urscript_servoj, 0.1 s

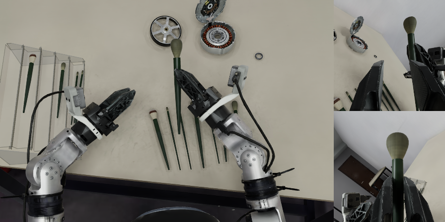R joints -29 -12 2 1 74 27 6, 401 -35 199, 77 59 24, 52 -37 -77, 13. L joints -29 29 5 3 -75 48 -18, 373 73 181, 65 -76 8, -58 -42 69, 29. Camera 0 4 849, 44 -1 -90, -7 -100 -2
servoj([-0.5061, -0.2106, 0.0308, 0.0202, 1.3001, 0.4773, 0.1082]) # right
rq_move(213) # right
servoj([-0.5035, 0.5007, 0.0913, 0.0439, -1.3121, 0.8340, -0.3159]) # left
rq_move(164) # left

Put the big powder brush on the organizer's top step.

servoj([-0.5370, -0.1566, 0.0449, 0.0682, 1.2888, 0.4263, 0.1821]) # right
rq_move(255) # right
servoj([-0.4892, 0.4523, 0.0932, 0.0552, -1.3305, 0.8015, -0.3859]) # left
rq_move(161) # left
